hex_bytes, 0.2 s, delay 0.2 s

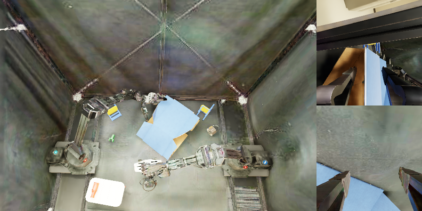R -43 1183 212, -5 94 35, -99 -1 -12, 52. L 57 1128 593, 95 29 -8, 26 -94 -23, 46. Camera 1239, 1 90 44, 100 -1 0

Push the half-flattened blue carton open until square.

8008008008008008000007FB7FF80B80080080020B
